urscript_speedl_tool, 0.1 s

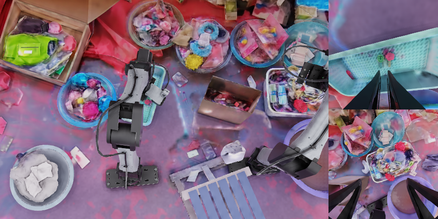R 507 874 383, 14 89 43, 94 2 -35, 98. L -69 1128 427, 0 100 4, -48 4 -88, 17. Camera 1178, 1 95 30, 100 -1 0

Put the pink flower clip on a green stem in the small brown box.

speedl(in_tool([0.000, 0.000, 0.000, 0.00, 0.00, 0.00]), a=5) # right
rq_move(0) # right
speedl(in_tool([-0.002, 0.004, 0.009, 0.00, 0.00, 0.00]), a=5) # left
rq_move(209) # left
